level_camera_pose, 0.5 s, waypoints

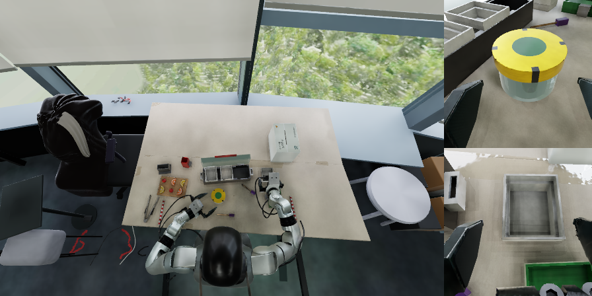R 230 992 287, -2 65 76, 100 0 2, 81. L -68 1002 179, 80 25 55, 57 -1 -82, 81. Camera 1050, -1 90 43, 100 1 0
R558748322498565576600500502081 L483751295580525555557499418081

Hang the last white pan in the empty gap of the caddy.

R559748322499566575600500501082
